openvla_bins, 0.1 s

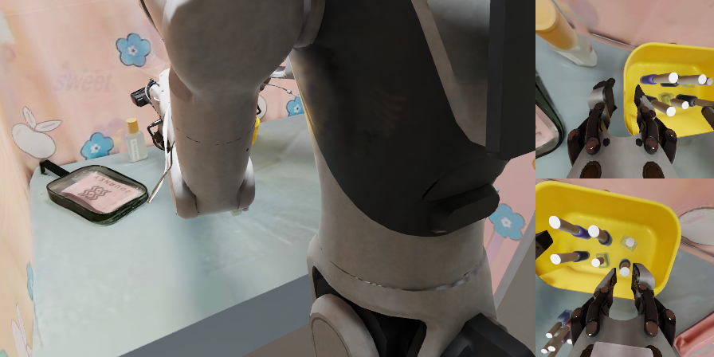R -97 -157 1101, -38 52 77, 66 -43 62, 26. L -244 -99 1050, -27 30 91, 77 -51 39, 31. Camera 582, 1 -82 -57

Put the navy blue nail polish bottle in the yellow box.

128 128 128 128 128 128 59 128 128 128 128 128 128 87
